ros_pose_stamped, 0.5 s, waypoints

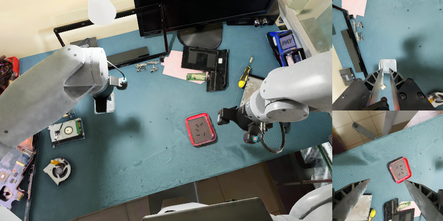R 243 -189 110, 0 21 -98, 31 93 20, 78. L 403 168 115, 16 -1 -99, -98 10 -16, 15. Camera 110 29 824, 29 -4 -96, -15 -99 0
right_pose: {position: {x: 0.2432, y: -0.1889, z: 0.1098}, orientation: {x: -0.154, y: -0.982, z: -0.105, w: 0.017}}
right_gripper: {position: 0.0781}
left_pose: {position: {x: 0.4027, y: 0.1682, z: 0.1154}, orientation: {x: -0.669, y: 0.739, z: -0.058, w: 0.059}}
left_gripper: {position: 0.0151}

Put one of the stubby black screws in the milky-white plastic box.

right_pose: {position: {x: 0.2433, y: -0.1890, z: 0.1098}, orientation: {x: -0.154, y: -0.982, z: -0.104, w: 0.017}}
right_gripper: {position: 0.0784}
left_pose: {position: {x: 0.3330, y: 0.0594, z: 0.0410}, orientation: {x: -0.633, y: 0.774, z: -0.004, w: 0.005}}
left_gripper: {position: 0.0144}
